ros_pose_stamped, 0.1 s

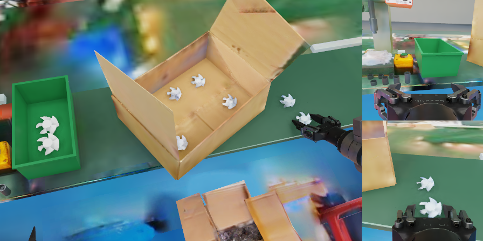R 566 -620 10, 80 12 -58, 15 -99 0, 58. L 411 203 74, 94 -16 -31, -16 -99 3, 103. Camera 157 -76 850, 49 -18 -85, -25 -97 6
right_pose: {position: {x: 0.5661, y: -0.6195, z: 0.0101}, orientation: {x: -0.887, y: -0.068, z: -0.456, w: 0.033}}
right_gripper: {position: 0.0577}
left_pose: {position: {x: 0.4114, y: 0.2029, z: 0.0742}, orientation: {x: 0.807, y: -0.057, z: 0.584, w: 0.060}}
left_gripper: {position: 0.1032}

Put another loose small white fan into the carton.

right_pose: {position: {x: 0.5657, y: -0.6220, z: 0.0103}, orientation: {x: -0.887, y: -0.067, z: -0.456, w: 0.033}}
right_gripper: {position: 0.0147}
